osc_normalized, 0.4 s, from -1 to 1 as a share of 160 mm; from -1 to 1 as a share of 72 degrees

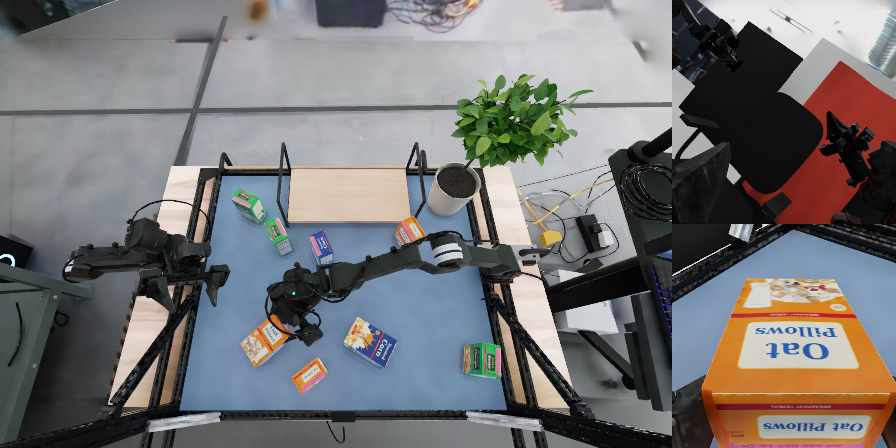R -172 170 63, -56 66 -51, 77 63 -4, 69. L -141 316 266, -83 -51 23, -26 72 65, 80. Camera -252 15 920, 41 0 -91, 0 -100 0

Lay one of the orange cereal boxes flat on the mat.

[-0.009, 0.003, -0.137, 0.168, 0.110, 0.063, -0.63, 0.000, 0.000, 0.000, 0.000, 0.000, 0.000, -1.00]
